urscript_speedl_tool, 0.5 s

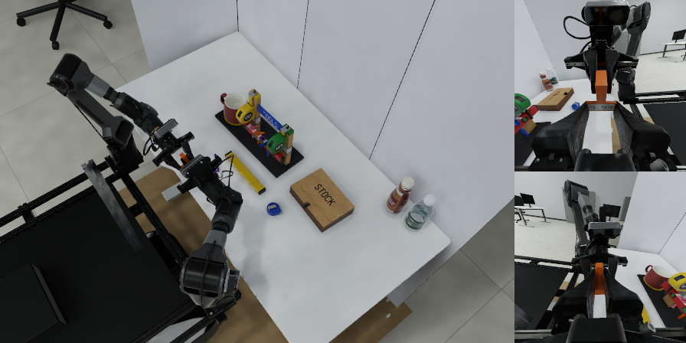R -198 1067 691, -62 19 76, 76 -13 64, 11. L -201 1109 703, 66 15 -74, -75 13 -65, 39. Camera 1291, 0 85 52, 100 0 0

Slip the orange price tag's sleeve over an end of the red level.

speedl(in_tool([-0.001, -0.001, 0.000, 0.00, 0.00, 0.00]), a=5) # right
rq_move(198) # right
speedl(in_tool([-0.002, 0.000, 0.001, 0.00, -0.01, 0.00]), a=5) # left
rq_move(255) # left
